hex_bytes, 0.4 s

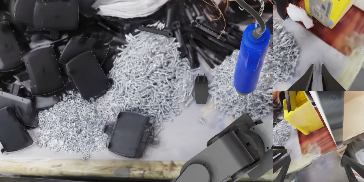R 252 1074 128, 2 63 77, 85 39 -35, 99. L 127 1113 217, 47 82 32, 55 1 -84, 15. Camera 1139, -10 96 27, 99 10 0

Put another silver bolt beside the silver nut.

80080080080080080001F6736E35F78DE96E7C8CB3
